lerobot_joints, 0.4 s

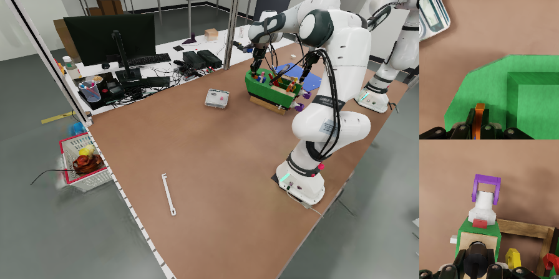R joints 15 17 40 -116 -14 128 -140, 351 -48 183, 0 0 -100, -39 92 0, 28. L joints -40 30 9 -91 -6 120 -42, 583 170 175, 0 0 -100, 25 -97 0, 10. Camera -50 1170 752, 47 -48 -74, -66 -75 7
{"right_j1.pos": 15.3, "right_j2.pos": 16.6, "right_j3.pos": 40.1, "right_j4.pos": -115.6, "right_j5.pos": -13.7, "right_j6.pos": 128.1, "right_j7.pos": -139.7, "right_grip.pos": 31, "left_j1.pos": -40.0, "left_j2.pos": 29.8, "left_j3.pos": 9.0, "left_j4.pos": -91.2, "left_j5.pos": -5.8, "left_j6.pos": 119.5, "left_j7.pos": -42.1, "left_grip.pos": 12}

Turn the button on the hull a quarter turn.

{"right_j1.pos": 15.3, "right_j2.pos": 16.9, "right_j3.pos": 39.9, "right_j4.pos": -116.2, "right_j5.pos": -14.1, "right_j6.pos": 129.0, "right_j7.pos": -139.5, "right_grip.pos": 0, "left_j1.pos": -39.7, "left_j2.pos": 28.2, "left_j3.pos": 9.2, "left_j4.pos": -88.0, "left_j5.pos": -5.4, "left_j6.pos": 115.1, "left_j7.pos": -42.1, "left_grip.pos": 32}
